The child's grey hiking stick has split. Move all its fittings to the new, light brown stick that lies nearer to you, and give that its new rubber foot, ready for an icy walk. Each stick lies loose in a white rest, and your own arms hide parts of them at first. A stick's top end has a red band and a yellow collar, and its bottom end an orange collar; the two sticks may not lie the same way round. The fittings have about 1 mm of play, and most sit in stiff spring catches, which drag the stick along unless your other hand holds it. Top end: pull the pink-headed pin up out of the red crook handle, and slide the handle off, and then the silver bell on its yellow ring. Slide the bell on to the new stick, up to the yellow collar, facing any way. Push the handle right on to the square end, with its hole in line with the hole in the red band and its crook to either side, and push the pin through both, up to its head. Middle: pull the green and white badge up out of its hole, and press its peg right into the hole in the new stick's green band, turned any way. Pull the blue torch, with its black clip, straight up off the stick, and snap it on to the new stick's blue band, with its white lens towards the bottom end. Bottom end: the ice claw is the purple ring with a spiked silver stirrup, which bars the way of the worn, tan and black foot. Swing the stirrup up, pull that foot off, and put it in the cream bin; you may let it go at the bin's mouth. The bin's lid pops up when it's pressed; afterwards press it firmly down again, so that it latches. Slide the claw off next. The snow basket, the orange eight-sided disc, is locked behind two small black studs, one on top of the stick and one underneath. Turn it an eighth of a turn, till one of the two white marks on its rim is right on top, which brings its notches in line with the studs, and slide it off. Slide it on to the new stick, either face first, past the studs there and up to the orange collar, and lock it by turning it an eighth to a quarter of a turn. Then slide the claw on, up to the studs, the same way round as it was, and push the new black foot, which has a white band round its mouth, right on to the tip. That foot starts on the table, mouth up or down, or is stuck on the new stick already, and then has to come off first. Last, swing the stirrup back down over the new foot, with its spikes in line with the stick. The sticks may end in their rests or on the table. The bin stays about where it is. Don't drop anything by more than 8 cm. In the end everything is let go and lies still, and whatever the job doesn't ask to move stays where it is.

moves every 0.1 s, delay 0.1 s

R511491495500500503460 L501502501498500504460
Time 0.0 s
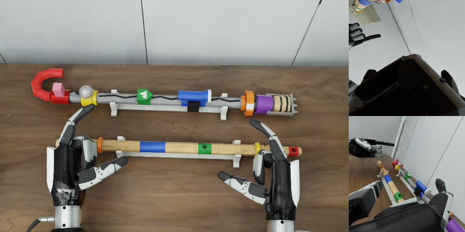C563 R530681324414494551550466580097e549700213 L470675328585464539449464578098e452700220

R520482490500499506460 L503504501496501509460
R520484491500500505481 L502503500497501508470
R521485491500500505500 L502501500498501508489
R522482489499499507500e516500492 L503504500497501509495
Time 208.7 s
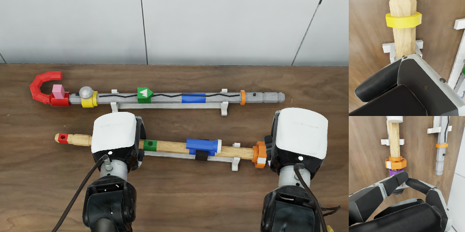C563 R550689332503596528509472595000e542694240 L483705336535593510513485598022e470693240

R514511497 L500505498
R521500497 L500510496
R527495498499500501500 L500510496
R528494499499499503500 L499509496
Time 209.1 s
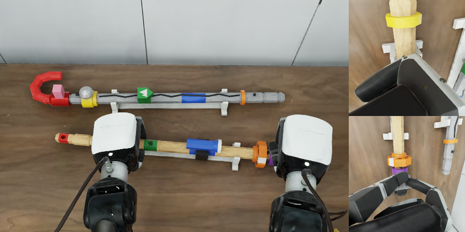C563 R555691331500596527509473596000e546695238 L483705336535593512512482598022e470693239

R530497499499500504500 L499509496
R530499499499500504500 L499509496
R528503499498499504500 L499509496
R527506499498499505500 L499509496
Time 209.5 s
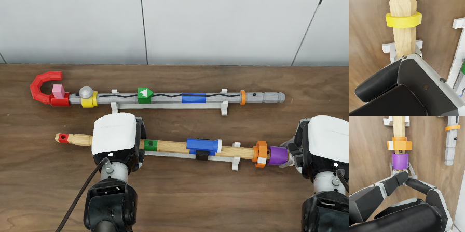C563 R564691330492596526509475596000e555696238 L483705336535593513512482598022e470693239

R526511498497499505500 L499509496
R525514498497499505500 L499509496
R523518498497500505500 L499509496
R521519498498500504500 L499509496
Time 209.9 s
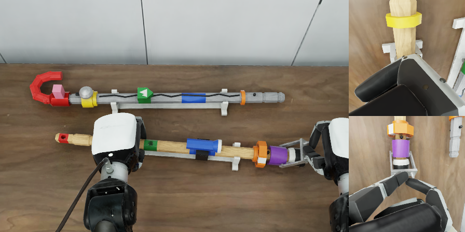C563 R572695330484596523509478597000e562696238 L483705336535593513512482598022e470693239

R514519498498499504500 L499509496
R509518498498499504500 L499509496
R505517498497499503500 L499509496
R504517498498499503500 L499509496
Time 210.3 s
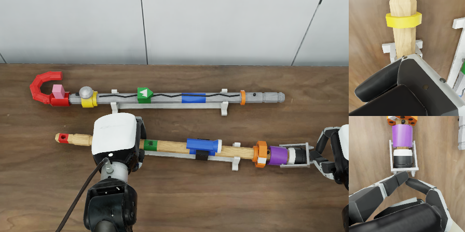C563 R575702329478595521510481598000e565696235 L483705336535593513512482598022e470693239

R503514499499499503500 L499509496
R502514498498499503500 L499509496
R501508499 L499509496
R501502500 L499509496
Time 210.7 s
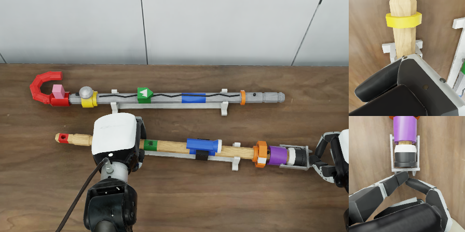C563 R576706329474595520510482598000e565696234 L483705336535593513512482598022e470693239

R503495500 L499507497
R503490500 L499506497
R504488500 L499504498
R503486502e511497503 L499503498
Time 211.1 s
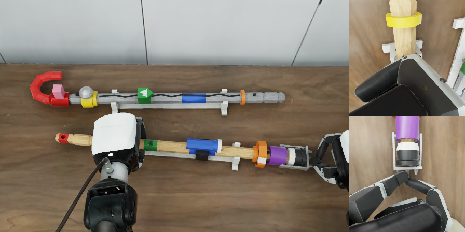C563 R577705328475595518509484598000e567696234 L483705336535593512512482598022e470693239

R503490502e510498502 L499503498
R503492501 L499503499
R501492501 L499502499
R501490501 L499501500
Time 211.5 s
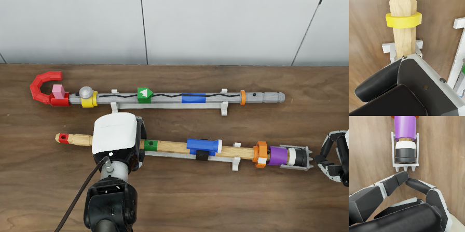C563 R578702328475595518510484598000e569695235 L483705336535593511513483598022e471693240

R502488502 L499500500
R502491502
R501494502
R500497501
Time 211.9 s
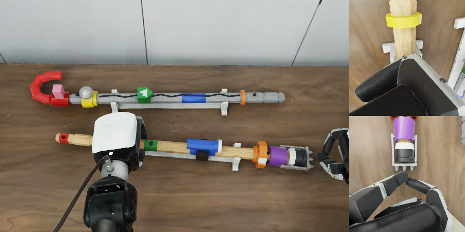C563 R578700329475595519509483598000e570695236 L483705336535593510513484598022e471693240

R500497501
R500498501
R500498501
R500497501
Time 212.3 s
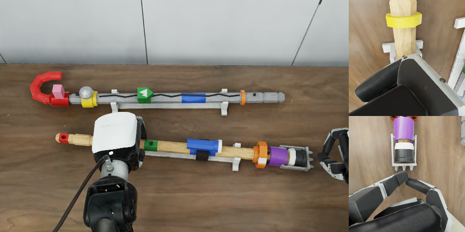C563 R578700329475595519509483598000e570695236 L483705336535593510513485598022e471693240

R500498501
R500498501
R500498501
R500498501
R501498501
R500498501
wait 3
R494491503500500500540 L500500500500500500527
R487483507500500500540 L500500500500500500527
R475480513501499499531 L500500500501500500518
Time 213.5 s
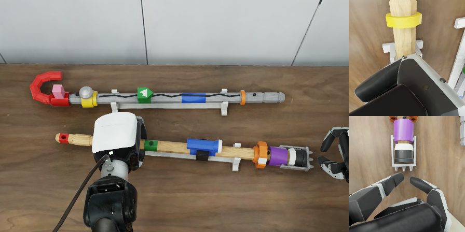C563 R577698329475595518510484598030e568694238 L484706335536593508513486598035e471693240

R465482517501498498510 L499496502502499501506
R460485517500497499506 L499497501
R459488517500497499500 L498492502
R461491518 L498487502
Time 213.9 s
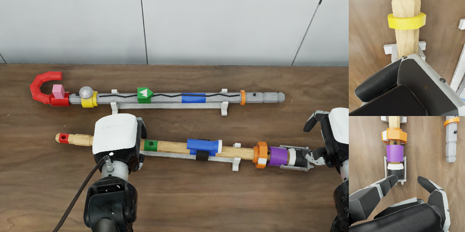C563 R565692336477596518509484598037e562692245 L483706335535593508513487598037e471693240

R459494517500498499500 L498484502
R472496511 L498486503
R472497512e473495510 L498482505
R470500514500498499500e469493510 L498478506502500499500
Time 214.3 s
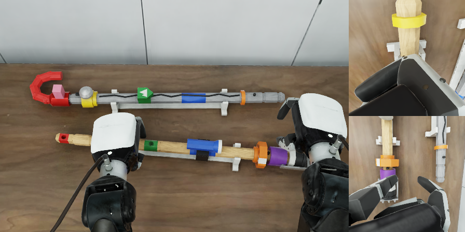C563 R555691341479596517508484598037e553690251 L483704334535593507513488598037e471692241

R460500516500497499500 L497472509503499498500
R470498511500497500500 L497477508503499499500
R472498511500498499500 L497482516502498497506
R471499514 L497484525501497495506
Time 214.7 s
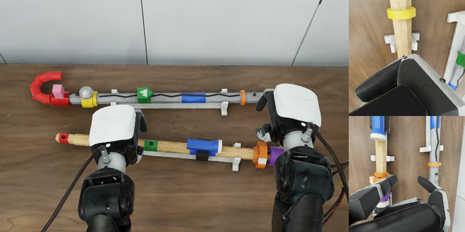C563 R545691346480597517506484599037e544688254 L484697337538592508513487598038e471690246

R461499517499498499500 L496482531501496494505
R469499511500497499500 L497485522502497496500
R472498512 L498487526502497495500
R470500514500499499500 L498489533501497493500
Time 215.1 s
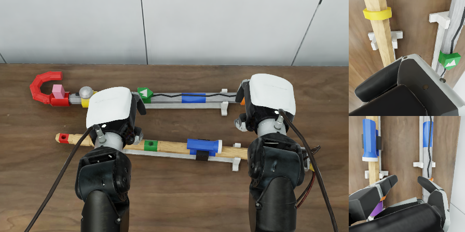C563 R534691350481597516504485599037e539685257 L484694344544589507509487599040e471686253

R463501516499498499500 L496487540501496492500e506478530
R470498510499497499500 L496487528502496495500e508483520
R472499511e480488507 L499490523502497495500
R470502514500499498500e478485508 L503493524501498495500
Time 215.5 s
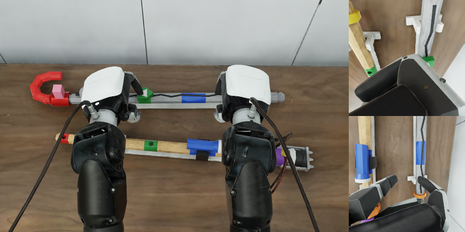C563 R524691356482597515502485599037e532680261 L483692356552585509503487599040e472681261

R465503515 L500495526500498495500
R471502509 L498493520501498497500
R479503508500499499500 L496494512e507491507
R482505508 L498497507e509494503
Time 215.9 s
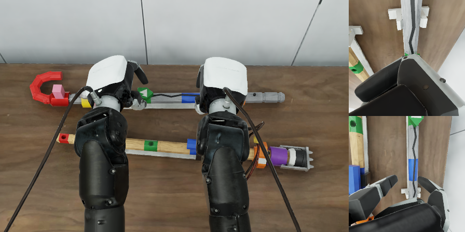C563 R513692361483597515501485599037e526676263 L483692362556582509501488599040e473677265

R483506508499499498500 L501498505
R483504506 L502498504
R487502505 L500497504502499500500
R490502504 L500496504
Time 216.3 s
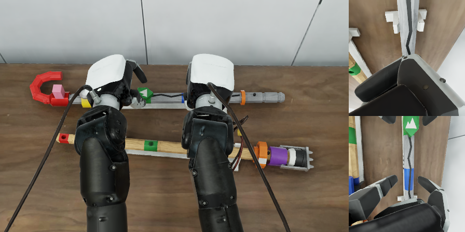C563 R508694363484598514500486599037e524673265 L484693363557582509501488599040e474676266

R492502503 L499496504
R493504503e491495500 L499495503
R494505502e491495499 L499495503
R493507501 L499494503
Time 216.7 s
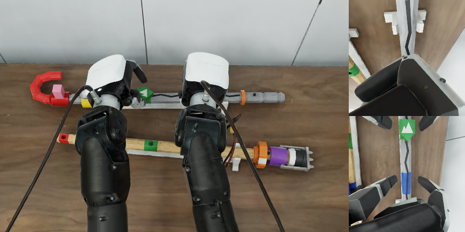C563 R506696365484598514501486599037e522671266 L484694363557582509500489599040e474676266

R494505500 L499494503
R497502500 L499494503
R497499500 L499495503e505497501
R498499500 L499495503e505497501
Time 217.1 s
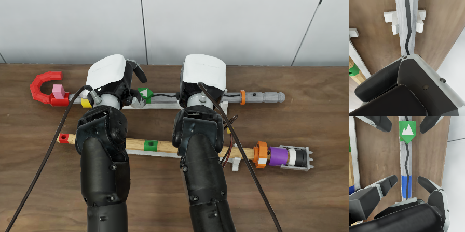C563 R506697365484598514501486599037e521671266 L484694363557582510500488599040e474676266

R498499500 L501496502
L500496502
R498500500 L499497502
L499497501
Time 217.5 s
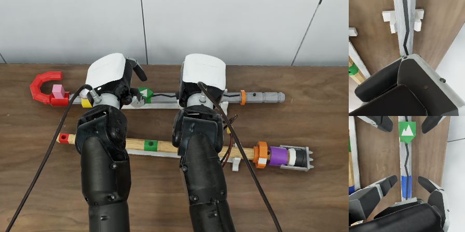C563 R505697365484598514501486599037e521671266 L484693364557582510500487599040e475675266

L499498501
L499498501
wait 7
R499506501 L502509501
R499510501 L503515502
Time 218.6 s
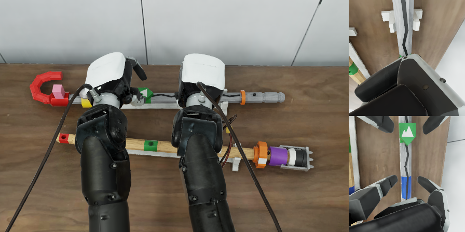C563 R505697365484598514500486599037e521671266 L484692364556582512500486599040e475675266

R499511500 L504518500
R500512500 L504516499
R500512500 L502514499
R501512500499500500500 L502513498
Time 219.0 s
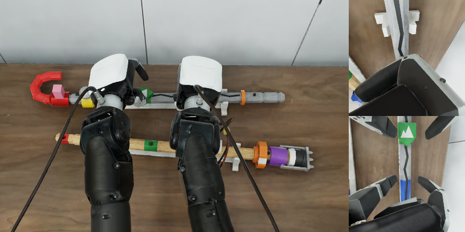C563 R504701366484598514499485599037e521671266 L485697365556582512500485599040e475676266

R501511500 L502511498
R501509500 L502510498
R502509500 L502508498
R503509500 L502507498
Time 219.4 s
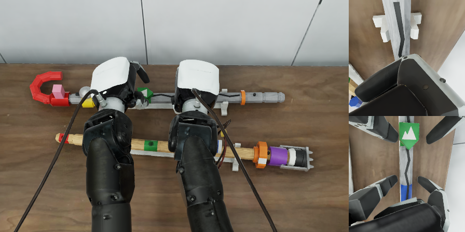C563 R503704366484598514499486599037e521671266 L485699365556582512500486599040e475676266

R503507500 L501506498
R503505500e496499498 L501505498
R503503500500501500460e496499498 L501504498499500499460
R502502500500501501460 L500503498499500499460
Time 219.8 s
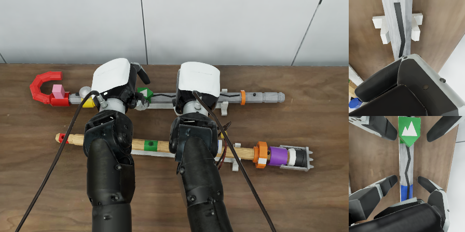C563 R505706366485598514500486599021e521671266 L485699365556582512500485599028e475676265

R499500500500500500483 L501503498499500499477
R499500500500500500483 L501503499500500499477
R499500500500500500483 L501503499500500499477
L501503498
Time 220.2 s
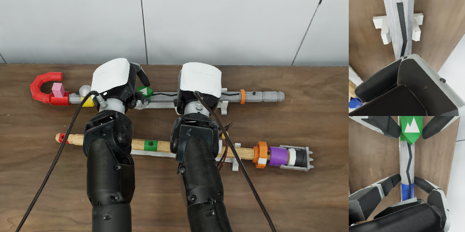C563 R504706366484598514500486599021e520670266 L485699366556582512500485599028e475676265

L501503498
L501503498
L501504498
L501504498
L501503498
L501503498
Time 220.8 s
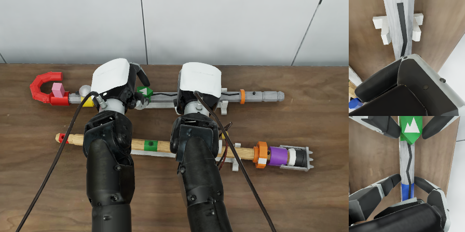C563 R504706366485598514500486599022e520671265 L485700365556582513500485599028e475676265

L501502498
L501502499
L501503499
L501502498
L501502498
L501503499
L502503499
L501502499
L502503498
L502502499
L501502499
L501503498
L501502498
L501502499
L501503499
L501502499
L502502499
L501502499
R500510495 L501502499
R500520490 L501502499
R500518491 L502498500
R501516492 L502494502
R501515492496499500490 L502489503
